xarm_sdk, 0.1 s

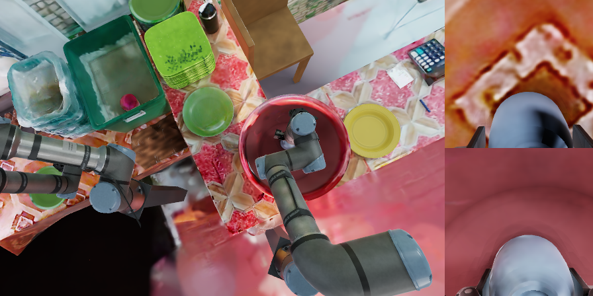R 477 -210 221, -1 0 -100, 6 -100 0, 75. L 70 741 16, -1 -1 -100, 67 74 -1, 87. Camera 219 -114 1382, 11 14 -98, 35 -93 -10
right.set_servo_cartesian([476.9, -209.9, 221.5, 179.8, 0.4, 3.5])
right.set_gripper_position(731)
left.set_servo_cartesian([70.5, 740.8, 16.3, -179.5, 0.0, 137.7])
left.set_gripper_position(845)

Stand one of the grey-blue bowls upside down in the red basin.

right.set_servo_cartesian([476.7, -208.9, 220.5, 179.8, 0.5, 3.6])
right.set_gripper_position(338)
left.set_servo_cartesian([71.0, 741.0, 18.1, -179.5, 0.1, 137.9])
left.set_gripper_position(850)
